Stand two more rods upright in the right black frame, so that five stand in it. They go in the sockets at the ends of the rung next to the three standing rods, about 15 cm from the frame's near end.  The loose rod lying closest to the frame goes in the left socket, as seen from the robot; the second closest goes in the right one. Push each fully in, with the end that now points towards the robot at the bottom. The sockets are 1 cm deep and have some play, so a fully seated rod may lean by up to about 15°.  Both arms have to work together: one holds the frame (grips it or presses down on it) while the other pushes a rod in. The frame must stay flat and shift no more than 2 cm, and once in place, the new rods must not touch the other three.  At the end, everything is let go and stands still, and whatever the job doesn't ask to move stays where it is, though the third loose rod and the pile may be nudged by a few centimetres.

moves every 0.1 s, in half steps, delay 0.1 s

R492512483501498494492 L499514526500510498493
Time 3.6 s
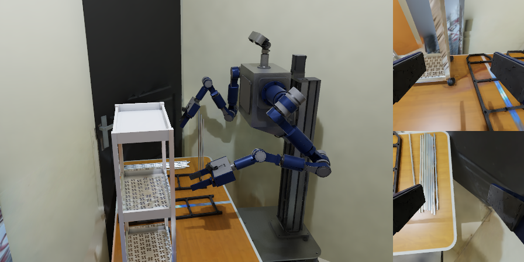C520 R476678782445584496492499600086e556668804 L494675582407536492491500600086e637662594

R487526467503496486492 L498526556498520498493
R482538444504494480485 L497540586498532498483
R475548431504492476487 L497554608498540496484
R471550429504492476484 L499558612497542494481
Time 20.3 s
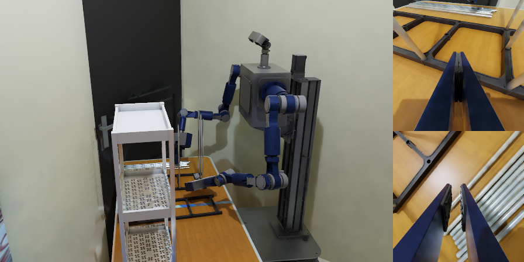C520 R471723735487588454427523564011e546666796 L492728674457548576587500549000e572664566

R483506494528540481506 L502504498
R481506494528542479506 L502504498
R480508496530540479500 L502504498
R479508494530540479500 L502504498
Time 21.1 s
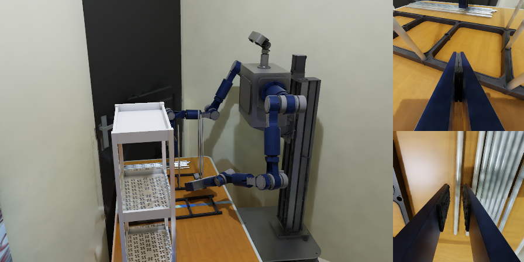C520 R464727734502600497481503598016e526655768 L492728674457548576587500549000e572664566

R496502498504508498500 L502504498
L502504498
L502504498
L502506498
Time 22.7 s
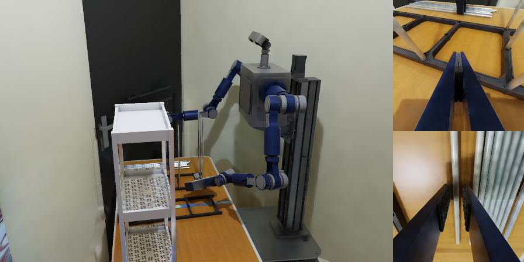C520 R462732734503600500487501599016e524652766 L492728674457548576587501549000e572664566

L502504498
L502504498
L502504498
L502504498
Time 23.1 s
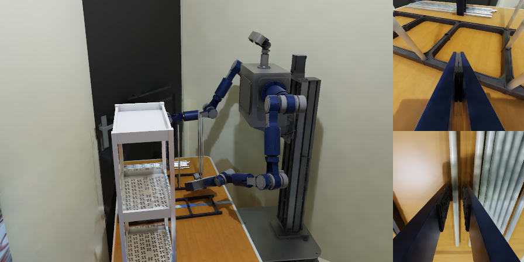C520 R462733734503600500487500599016e523652766 L492728674457548576587500549000e572664566

L502506496
L502504498
L502504498
L502506498
R500500500500498500483 L502506496
R500500500500498500483 L504508496
R498472498497494508494 L504508496
R496444496494488517494 L502506496
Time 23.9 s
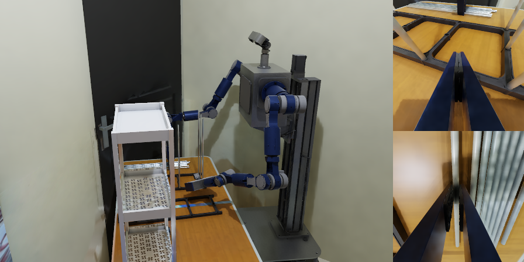C520 R462731734501600499484501599007e526654768 L492728674456548576587501549000e572664565

R495430489489478529494 L502506498
R494424481484472537494 L502506498
R494436481482470536494 L502506496
R494446479482470536494 L502506496e511506507
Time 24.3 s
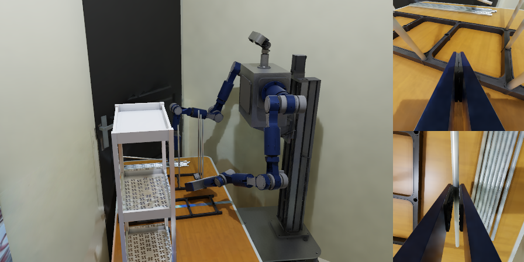C520 R460715730477596486465505593007e536662777 L492728674456547576587500549000e572664566

R492450477480470536494 L502506498e513508509
R494456477478468536494 L506506499
R496460478478468534494 L504506498
R501462474477470532494 L504506498
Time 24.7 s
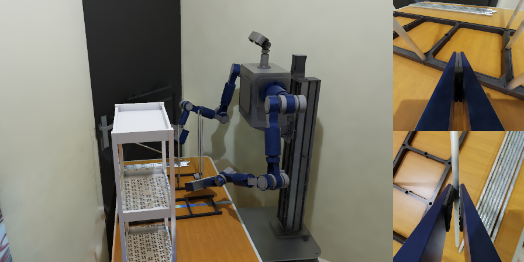C520 R459706725460585466444506583007e545667788 L492728674456547576587501550000e573665567

R503464470471470531494 L504506496
R507466469469470529494 L502506496
R511472467468470523494 L502506498
R516472461464470520494 L504506498e513508509
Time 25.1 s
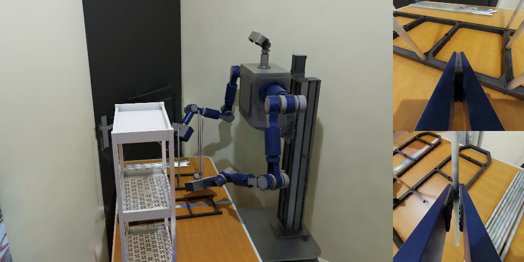C520 R460697718453564439424507565007e554668800 L492728674456547576587500550000e574665567

R520482464460472516494 L504506498e515508510
R524488462459472510494 L504506498
R520500462461476506494 L504506498
R518516464467478507494 L504506498
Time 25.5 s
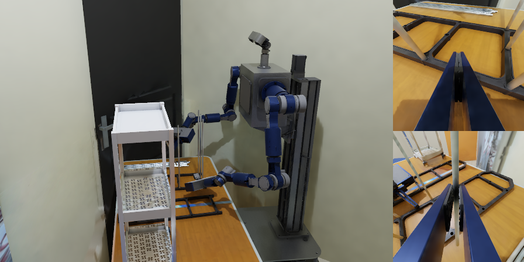C520 R464695710464538415411512543007e558668804 L492728674456547576587500550000e575666568

R511526475479486504494 L504506496
R502526484490496501494 L504506498e513506509
R499516494 L502506498e513508509
L504506498
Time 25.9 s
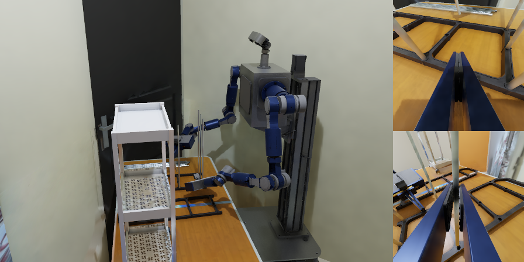C520 R466701705471526408407516534007e557670797 L492728674456547576587500550000e576667569

L504506498
L504506498
L504506498
L504506498
L504506498
L504506498
R504510504 L504506498
R505522511 L504506498
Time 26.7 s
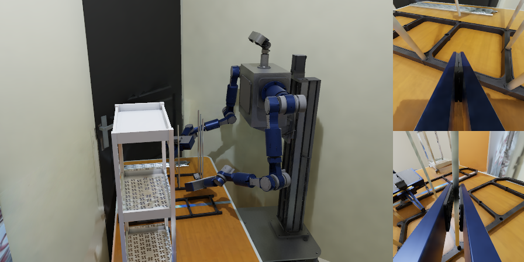C520 R466700705471525408407515533007e557670796 L492728674456547576587500550000e577667569

R501518508 L504506496
R502512502 L504506496
R500508500 L504506498
R500506500 L504506498
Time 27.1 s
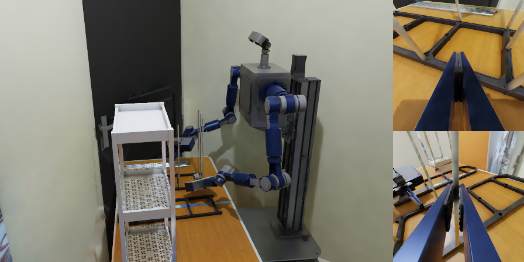C520 R467704706471525408407515534007e557670796 L492728674456547576587500550000e577667569

R498504498 L504506498
R496506496 L504506498
R496506496 L504506496
R498504498 L504506496
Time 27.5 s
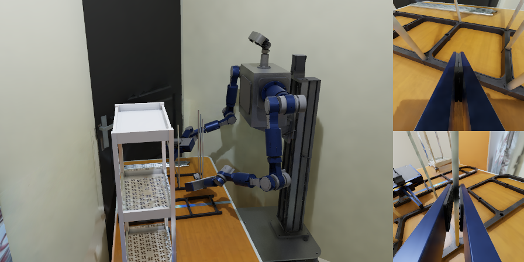C520 R466705706471525408407516533007e556670795 L492728674456547576587500550000e577667569

R500502500498498502494 L504506498
R500502500498498504494 L504506498
R508504503495500510494 L502506498
R515504508492500515494 L504506498
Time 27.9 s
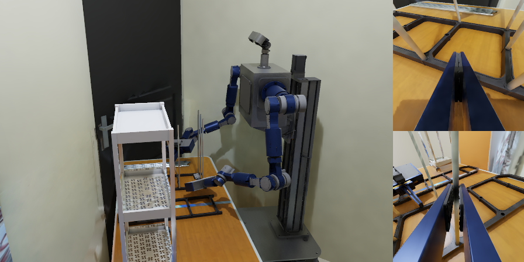C520 R467705706472523407406514532007e556670794 L491728674456547576587500550000e577667569

R519504508492500517494 L504506498
R521502508494500519494 L504506498
R517504508494500516494 L504506498
R511506507493500509494 L504506498
